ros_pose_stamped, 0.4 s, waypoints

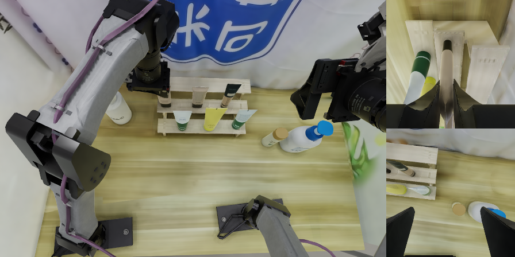R 244 -306 325, 77 0 -63, 1 -100 1, 87. L 358 3 162, 0 9 -100, 99 -11 -1, 12. Camera 85 -20 663, 31 -9 -95, -11 -99 6
right_pose: {position: {x: 0.2443, y: -0.3060, z: 0.3255}, orientation: {x: 0.904, y: 0.006, z: 0.428, w: 0.003}}
right_gripper: {position: 0.0866}
left_pose: {position: {x: 0.3580, y: 0.0028, z: 0.1621}, orientation: {x: -0.745, y: -0.666, z: -0.030, w: 0.031}}
left_gripper: {position: 0.0120}

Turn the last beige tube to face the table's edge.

right_pose: {position: {x: 0.2444, y: -0.3055, z: 0.3253}, orientation: {x: 0.905, y: 0.004, z: 0.425, w: 0.003}}
right_gripper: {position: 0.0870}
left_pose: {position: {x: 0.3588, y: 0.0053, z: 0.1632}, orientation: {x: -0.743, y: -0.668, z: -0.036, w: 0.031}}
left_gripper: {position: 0.0000}
